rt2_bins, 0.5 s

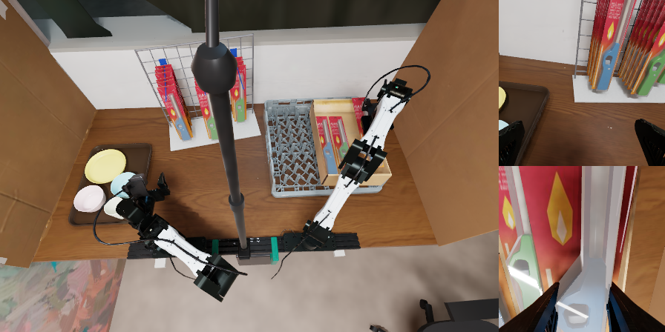R 373 -520 212, 11 -15 -98, -5 -99 14, 37. L 223 337 200, 99 6 -13, 7 -99 12, 91. Camera -186 -19 976, 49 -1 -87, -4 -100 -1

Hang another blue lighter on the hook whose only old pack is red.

0 137 176 159 136 103 130 255 128 128 128 128 128 128 0
